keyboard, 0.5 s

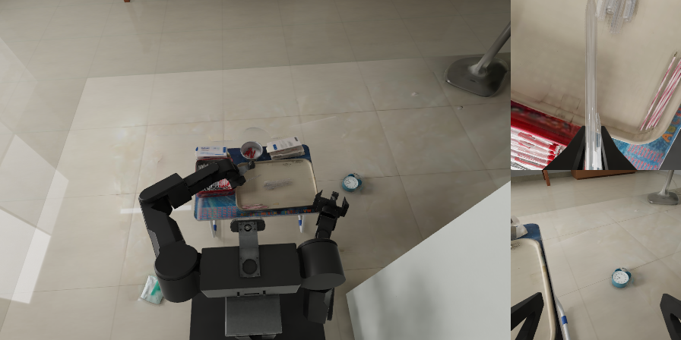R 321 1207 598, 34 30 89, 93 0 -36, 99. L -97 1205 671, 27 96 12, 43 -1 -90, 12. Camera 1294, -2 85 52, 100 2 0

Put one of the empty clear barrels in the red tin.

L> a72 r14 w11 q9 x6
